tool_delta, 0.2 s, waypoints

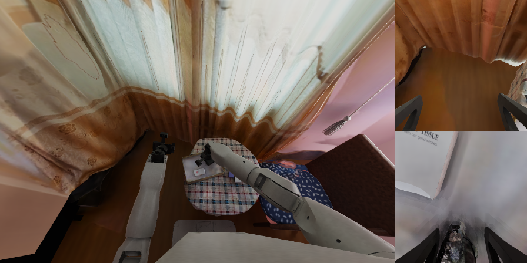R 73 925 391, -8 99 -8, -58 2 81, 53. L -218 731 442, -6 63 77, 99 14 -4, 89. Base. Camera 953, 0 80 60, 100 0 0

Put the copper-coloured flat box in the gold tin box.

R503503496499500499501 L500500500 B500500500
